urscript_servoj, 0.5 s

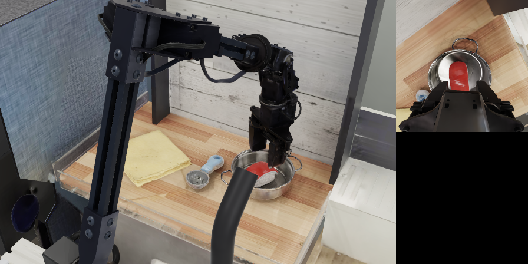R joints -9 21 8 0 59 23, 344 -57 64, -1 0 -100, -57 -82 0, 41. Camera -226 -240 532, 71 38 -59, 47 -88 0
servoj([-0.1495, 0.3678, 0.1320, 0.0076, 1.0335, 0.4101])
rq_move(69)

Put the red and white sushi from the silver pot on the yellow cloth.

servoj([-0.1282, 0.3726, 0.1864, 0.0099, 0.9639, 0.3269])
rq_move(50)
